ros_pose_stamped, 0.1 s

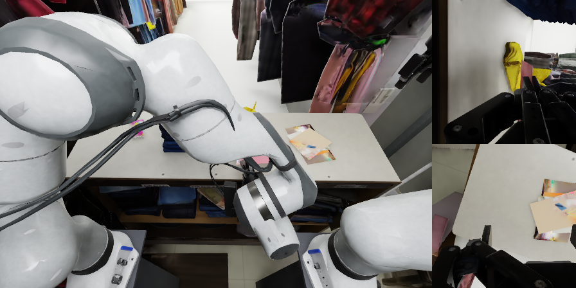R 429 -588 338, 0 0 -100, -34 94 0, 87. L 287 -85 102, 91 16 -38, 37 7 93, 2. Camera -106 2 705, 63 2 -78, 1 -100 -1
right_pose: {position: {x: 0.4293, y: -0.5885, z: 0.3384}, orientation: {x: 0.173, y: -0.985, z: 0.000, w: 0.000}}
right_gripper: {position: 0.0872}
left_pose: {position: {x: 0.2873, y: -0.0854, z: 0.1017}, orientation: {x: 0.533, y: 0.636, z: 0.428, w: 0.358}}
left_gripper: {position: 0.0023}

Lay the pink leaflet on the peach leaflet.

right_pose: {position: {x: 0.4294, y: -0.5883, z: 0.3384}, orientation: {x: 0.173, y: -0.985, z: 0.000, w: 0.000}}
right_gripper: {position: 0.0876}
left_pose: {position: {x: 0.3310, y: -0.1310, z: 0.0984}, orientation: {x: 0.602, y: 0.572, z: 0.384, w: 0.403}}
left_gripper: {position: 0.0000}
